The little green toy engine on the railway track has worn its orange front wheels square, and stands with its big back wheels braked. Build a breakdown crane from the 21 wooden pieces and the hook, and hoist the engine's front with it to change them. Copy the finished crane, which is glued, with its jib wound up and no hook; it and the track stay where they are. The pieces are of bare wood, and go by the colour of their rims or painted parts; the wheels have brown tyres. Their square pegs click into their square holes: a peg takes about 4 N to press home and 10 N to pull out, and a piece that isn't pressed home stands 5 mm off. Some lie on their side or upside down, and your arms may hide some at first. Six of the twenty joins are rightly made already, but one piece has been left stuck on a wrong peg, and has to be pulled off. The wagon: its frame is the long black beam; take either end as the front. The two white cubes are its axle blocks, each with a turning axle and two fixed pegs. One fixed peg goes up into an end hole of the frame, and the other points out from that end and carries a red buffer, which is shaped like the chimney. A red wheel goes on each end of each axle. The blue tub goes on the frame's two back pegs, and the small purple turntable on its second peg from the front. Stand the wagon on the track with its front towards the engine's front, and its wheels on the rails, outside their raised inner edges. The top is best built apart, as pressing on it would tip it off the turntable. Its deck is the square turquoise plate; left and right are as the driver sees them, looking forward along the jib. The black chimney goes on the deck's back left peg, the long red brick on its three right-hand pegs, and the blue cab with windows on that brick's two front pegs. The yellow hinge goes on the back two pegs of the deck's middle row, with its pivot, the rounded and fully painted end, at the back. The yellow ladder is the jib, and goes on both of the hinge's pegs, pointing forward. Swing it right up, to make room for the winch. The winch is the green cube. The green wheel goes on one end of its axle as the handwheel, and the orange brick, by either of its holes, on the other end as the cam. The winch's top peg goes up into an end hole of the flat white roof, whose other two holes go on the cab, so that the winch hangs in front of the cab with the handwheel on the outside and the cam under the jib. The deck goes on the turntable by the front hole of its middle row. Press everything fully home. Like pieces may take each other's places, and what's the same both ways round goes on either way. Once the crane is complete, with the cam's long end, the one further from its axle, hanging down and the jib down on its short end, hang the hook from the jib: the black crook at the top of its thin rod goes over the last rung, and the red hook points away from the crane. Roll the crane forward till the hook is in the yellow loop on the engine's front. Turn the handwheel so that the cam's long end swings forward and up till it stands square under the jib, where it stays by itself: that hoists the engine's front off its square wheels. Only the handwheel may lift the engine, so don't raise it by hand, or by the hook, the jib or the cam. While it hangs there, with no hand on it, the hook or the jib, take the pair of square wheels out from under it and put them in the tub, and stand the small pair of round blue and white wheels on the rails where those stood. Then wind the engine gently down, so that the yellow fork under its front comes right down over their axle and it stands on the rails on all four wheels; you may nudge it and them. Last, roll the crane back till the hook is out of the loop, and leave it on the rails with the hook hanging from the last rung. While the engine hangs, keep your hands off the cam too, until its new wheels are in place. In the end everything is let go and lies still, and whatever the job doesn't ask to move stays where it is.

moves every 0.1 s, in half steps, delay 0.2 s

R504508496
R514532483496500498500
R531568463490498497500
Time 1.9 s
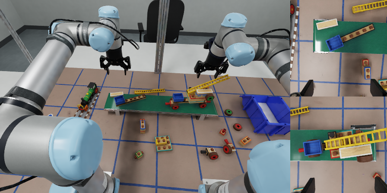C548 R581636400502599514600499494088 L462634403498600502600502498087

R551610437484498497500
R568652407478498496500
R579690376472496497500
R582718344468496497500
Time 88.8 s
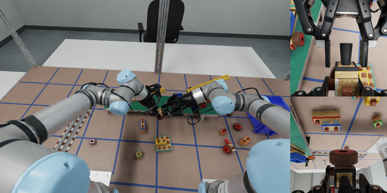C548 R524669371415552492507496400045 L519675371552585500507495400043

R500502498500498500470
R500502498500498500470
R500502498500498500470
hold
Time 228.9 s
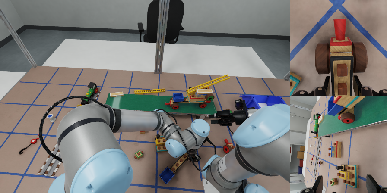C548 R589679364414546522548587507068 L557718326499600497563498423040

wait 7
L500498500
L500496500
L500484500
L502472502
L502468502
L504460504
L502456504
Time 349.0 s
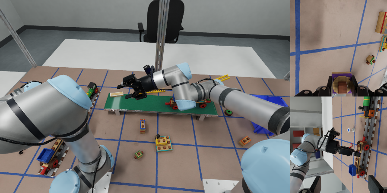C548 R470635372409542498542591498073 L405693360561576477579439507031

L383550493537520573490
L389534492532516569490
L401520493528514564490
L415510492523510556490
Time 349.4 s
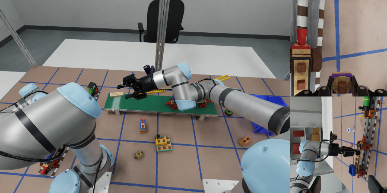C548 R470635372409542498542591498073 L390702359533594488594466490031

L431504492518508547490
L451500492513506533490
L469500495508504521490
L486502495505502512490
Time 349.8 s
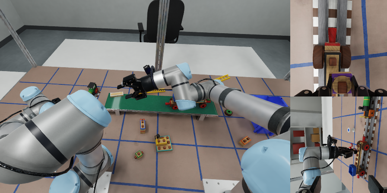C548 R470635372409542498542591498073 L379704359508600497598491483031

L494502497
L500504498
L502504498
L502504498
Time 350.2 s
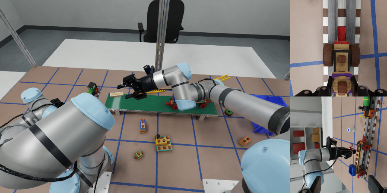C548 R470635372409542498542591498073 L376703358501600500598499482031

L502504498
L502502500
hold
hold
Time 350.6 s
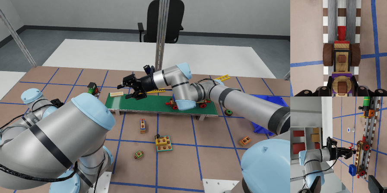C548 R470635372409542498542591498073 L376704358501600500598499482031

hold
L502504500
L502508500
L500510500
L500514500
L500514500498502500490
L500514500
L500512500
L500510500
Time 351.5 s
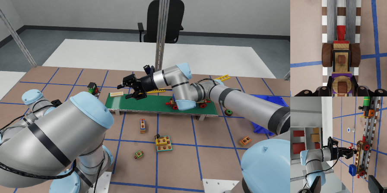C548 R470635372409542498542591498073 L376705358501600500598499482031

L500508500
L500508500
L500506500
L500506500
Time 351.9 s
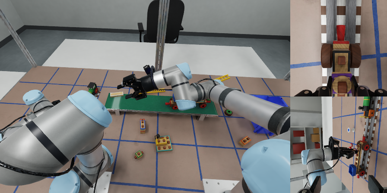C548 R470635372409542498542591498073 L376707358501600499598499481031

L500504500
hold
L500502498
L500502498
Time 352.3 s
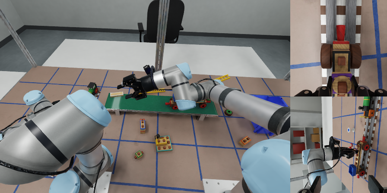C548 R470635372409542498542591498073 L376707358501600499598498481031

hold
L502502498
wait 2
L502502500
hold
L500502502
hold
L498502502
hold
L498504500
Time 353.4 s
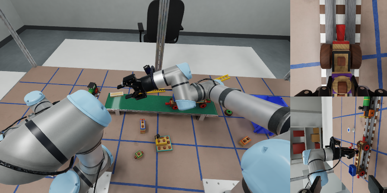C548 R470635372409542498542591498073 L377708358501600499598499481031

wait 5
L500502500
L500504500
L500506500
L500504500
L500506500
L500506500
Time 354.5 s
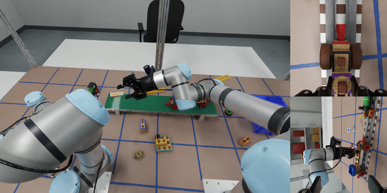C548 R470635372409542498542591498073 L376709358501600499598499481031

L500506500
L500506500
L500506500
L502506500
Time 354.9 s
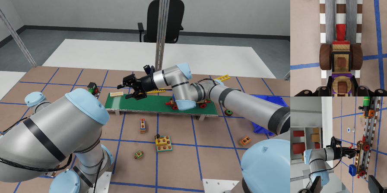C548 R470635372409542498542591498072 L376710358501600499598499481031

L502504500
hold
L502504500
hold
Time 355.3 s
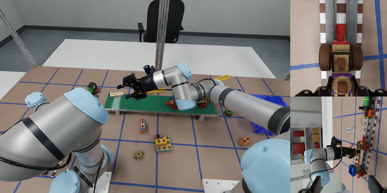C548 R470635372409542498542591498072 L376710358501600499598499481031

hold
hold
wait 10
L502500500500500500517
L500500500500500500517
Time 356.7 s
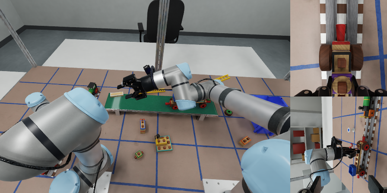C548 R470635372409542498542591498072 L376710358501600499598499481031

L500500500500500500517
L500500500500500500517
L500498500500500500516
L500494500
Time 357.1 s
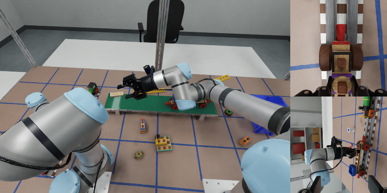C548 R470635372409542498542591498072 L376710358501600499598499481038

L500482500
L500470500
L498468502
L498462502
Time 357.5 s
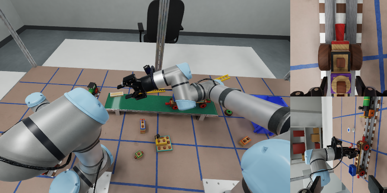C548 R470635372409542498542591498072 L376710358501600499598499481048

L496458502
L498462502
L498458502500500500525
L498456500500500500525
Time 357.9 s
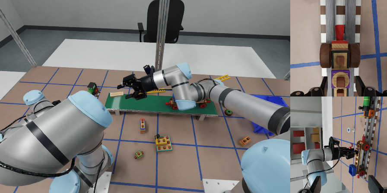C548 R470635372409542498542591498072 L376706358501600499598499481047

L498458500500500500525
L498468500500500500525
L498478500500500500515
L498486502
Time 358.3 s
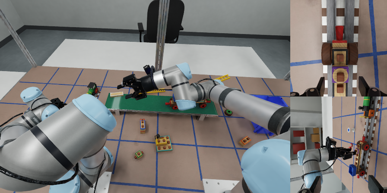C548 R470635372409542498542591498072 L376701358501600499598499481063

L498492502
L498494502
L498496502
L498496502
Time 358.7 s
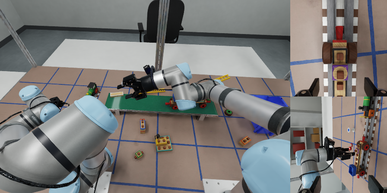C548 R470635372409542498542591498072 L376700358501600499598498481072

hold
hold
hold
hold
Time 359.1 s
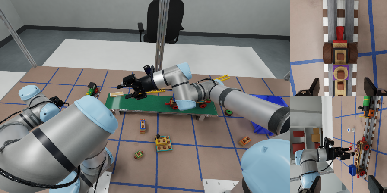C548 R470635372409542498542591498072 L376699358501600499598499481072

hold
L503498508500504500500
L507492534500514500500
L517482573500528500500
L531472622500546500500
L556466672500564500500
L590464719500578500500
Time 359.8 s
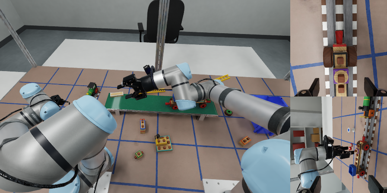C548 R470635372409542498542591498072 L377698362501600499597499476072

L631466753500592500500
L617476704500574500500
L654484717500580500500
L697494721498584500500
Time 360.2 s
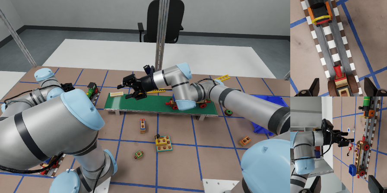C548 R470635372409542498542591498072 L385693385501600499586499448072

L666500674498566500500
L707508680498574500500
L658510626500554500500
L697516631500560500500
